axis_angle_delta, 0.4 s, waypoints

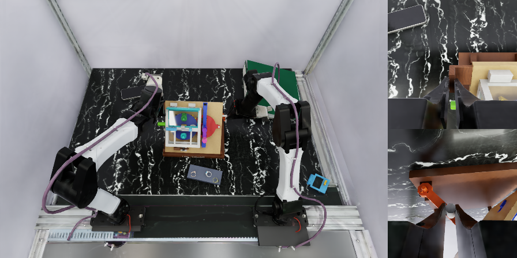R 410 -141 82, -7 32 -95, -100 4 8, 12. L 398 164 188, 85 -3 -52, -4 -100 -1, 8. Camera -178 10 968, 51 1 -86, 0 -100 -1

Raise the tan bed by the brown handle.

right position: 0.3 0.1 0.6; rotation: -0.36 0.93 0.00 2.6; gripper: 0.0
left position: 0.0 0.0 0.0; gripper: 0.0
